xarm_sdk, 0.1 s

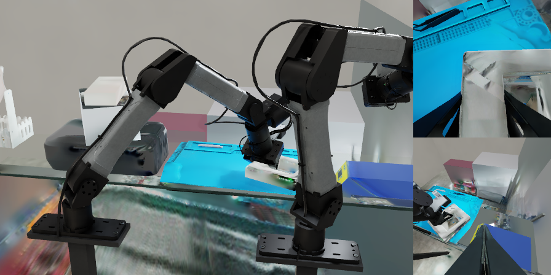R 302 -387 259, 81 28 -51, 32 -95 -1, 0. L 384 -146 28, 52 -16 -84, -35 -93 -4, 49. Camera -841 -181 580, 92 16 -36, 17 -99 0
right.set_servo_cartesian([302.4, -386.9, 259.5, -179.4, -59.0, 18.4])
right.set_gripper_position(0)
left.set_servo_cartesian([384.4, -146.3, 27.6, -176.9, -33.1, -22.4])
left.set_gripper_position(424)

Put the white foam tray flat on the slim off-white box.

right.set_servo_cartesian([302.4, -386.9, 259.5, -179.5, -59.0, 18.5])
left.set_servo_cartesian([391.1, -153.7, 56.6, -178.9, -36.5, -21.3])
left.set_gripper_position(295)
